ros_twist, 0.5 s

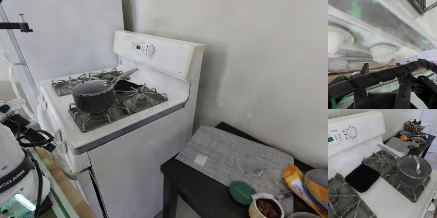R 124 131 -50, 41 -60 -69, -2 -76 65, 55. Camera 65 -474 404, 65 55 -52, 66 -75 2

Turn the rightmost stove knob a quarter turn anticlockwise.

twist: {linear: {x: 0.011, y: -0.005, z: -0.013}, angular: {x: 0.00, y: 0.00, z: 0.00}}
gripper: {position: 0.055}
